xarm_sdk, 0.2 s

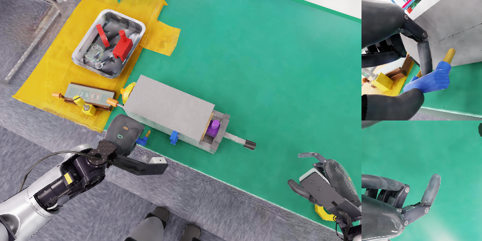R 386 -183 133, 3 68 -73, 100 -4 0, 65, tips 45 104 135, 55 144 151, 32 95 72, 10 104 72, -13 111 70. L 269 264 45, 7 13 -99, -100 -6 -8, 14, tips 38 -127 85, 43 -123 145, 18 -97 70, -3 -104 71, -18 -108 68. Camera 203 77 759, 25 12 -96, 45 -89 0
right.set_servo_cartesian([385.8, -183.4, 132.6, -180.0, -43.0, 87.7])
right.set_gripper_position(564)
right.move_thumb(45.3, 103.8, 135.5)
right.move_index(54.8, 144.4, 151.2)
right.move_middle(32.3, 95.3, 71.7)
right.move_ring(9.9, 104.0, 72.4)
right.move_little(-13.2, 111.4, 70.1)
left.set_servo_cartesian([269.3, 264.0, 44.5, -175.3, 7.2, -86.1])
left.set_gripper_position(127)
left.move_thumb(38.2, -126.7, 85.4)
left.move_index(43.3, -122.7, 144.6)
left.move_middle(18.2, -96.7, 69.6)
left.move_ring(-2.6, -103.7, 70.7)
left.move_little(-18.5, -107.7, 67.7)

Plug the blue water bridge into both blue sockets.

right.set_servo_cartesian([385.7, -183.3, 132.4, -179.9, -43.0, 87.7])
right.set_gripper_position(602)
right.move_index(54.6, 143.6, 151.1)
left.set_servo_cartesian([264.8, 247.0, 54.1, -174.8, -6.5, -84.8])
left.set_gripper_position(71)
left.move_thumb(38.3, -126.9, 86.2)
left.move_index(43.4, -123.5, 145.0)
left.move_ring(-2.6, -103.7, 70.8)
